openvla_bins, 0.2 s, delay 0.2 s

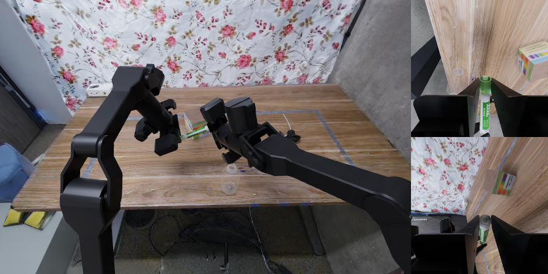R 19 -31 591, -43 -27 86, 40 80 45, 14. L -85 4 615, 39 54 74, -12 -77 63, 13. Camera 637, -2 -69 -72

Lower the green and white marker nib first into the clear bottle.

129 128 128 128 127 128 0 123 130 129 128 129 128 0
